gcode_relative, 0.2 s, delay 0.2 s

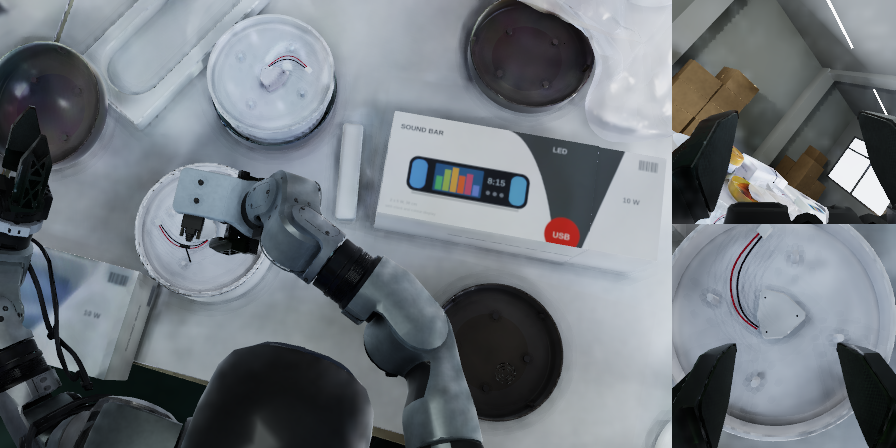R 247 176 121, -8 53 -84, 99 9 -4, 55. L 251 351 281, 84 -15 53, -49 -62 61, 69. Camera 105 -11 978, 20 6 -98, 30 -96 0

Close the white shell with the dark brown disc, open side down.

T1 G91 G1 X4.1 Y-26.7 Z-3.6 A-0.3 B2.6 C-2.2 S49.2
T2 G91 G1 X0.0 Y0.0 Z0.0 A0.0 B0.0 C0.0 S70.4
